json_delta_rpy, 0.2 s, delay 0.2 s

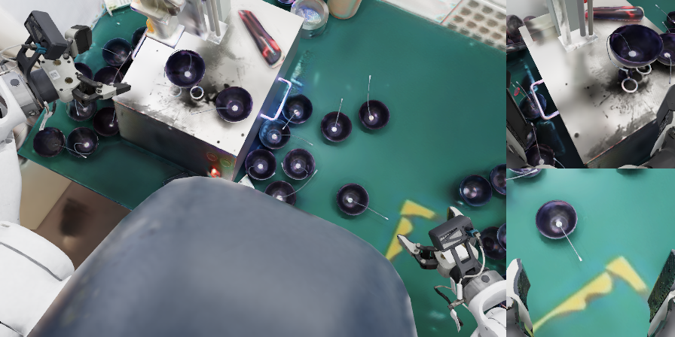R 357 -283 169, 52 65 -56, 80 -60 4, 107. L 354 381 312, 84 -46 -30, -48 -88 0, 114. Camera 169 8 978, 17 8 -98, 44 -90 0

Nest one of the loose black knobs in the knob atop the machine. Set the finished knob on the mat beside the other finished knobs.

{"right": {"position": {"x": 0.9, "y": 13.1, "z": -12.7}, "rotation": {"roll": -1.4, "pitch": 1.2, "yaw": 2.4}, "grip": 0.85}, "left": {"position": {"x": 0.0, "y": -8.9, "z": -4.4}, "rotation": {"roll": 0.1, "pitch": -0.2, "yaw": -1.0}, "grip": 0.91}}
